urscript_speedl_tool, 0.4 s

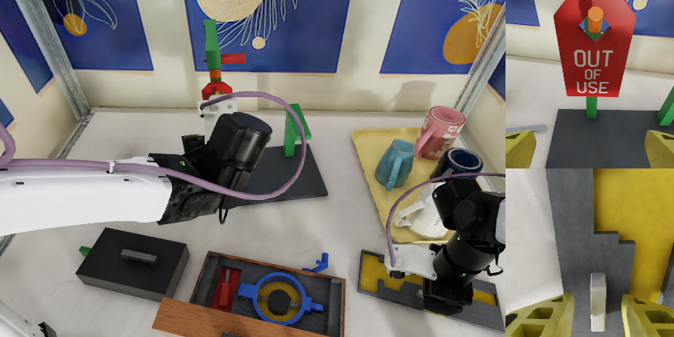R 316 581 243, 0 100 0, 31 0 95, 30. L -65 383 461, -13 28 95, 99 -2 14, 74. Camera 606, -1 71 70, 100 1 0

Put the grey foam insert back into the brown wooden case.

speedl(in_tool([0.000, 0.000, -0.002, 0.02, 0.01, 0.00]), a=5) # right
rq_move(255) # right
speedl(in_tool([-0.001, -0.003, 0.000, 0.01, 0.00, 0.00]), a=5) # left
rq_move(52) # left
